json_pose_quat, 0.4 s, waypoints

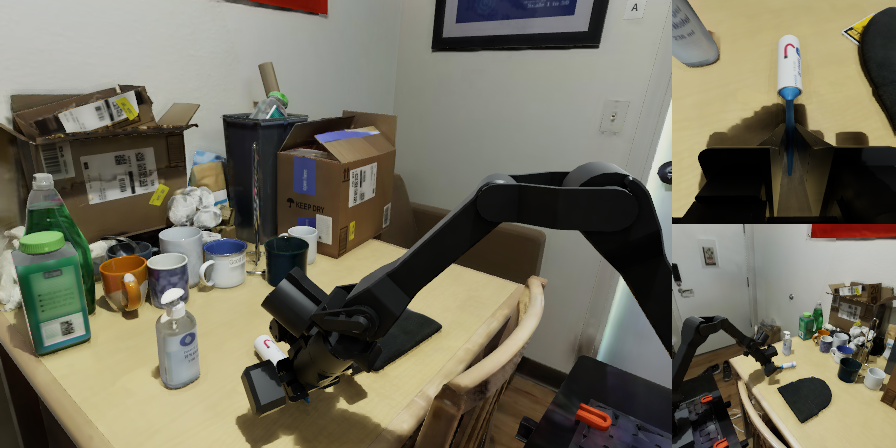R 492 122 17, 59 -15 -79, -25 -97 0, 8. Camera 113 486 454, 62 -72 -32, -75 -66 4
{"arm": {"position": [0.492, 0.122, 0.017], "rotation": [0.041, 0.939, -0.119, 0.321], "gripper": 0.008}}

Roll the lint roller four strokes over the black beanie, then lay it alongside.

{"arm": {"position": [0.489, 0.115, 0.042], "rotation": [0.040, 0.940, -0.117, 0.319], "gripper": 0.001}}
